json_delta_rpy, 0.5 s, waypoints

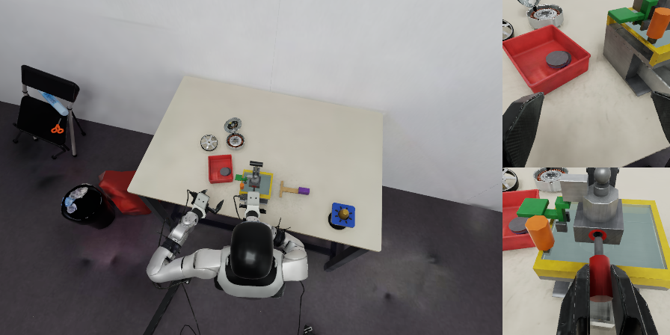R 308 7 108, 94 0 -35, 0 -100 0, 17. L 293 175 110, 82 -46 -34, -49 -87 0, 82. Camera -149 8 1193, 48 1 -88, 6 -100 2

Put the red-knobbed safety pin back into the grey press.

{"right": {"position": {"x": 8.8, "y": -1.9, "z": -0.6}, "rotation": {"roll": 0.7, "pitch": 0.4, "yaw": 0.8}, "grip": 0.00}, "left": {"position": {"x": 0.0, "y": -0.4, "z": -0.3}, "rotation": {"roll": 0.1, "pitch": 0.0, "yaw": -0.1}, "grip": 1.00}}
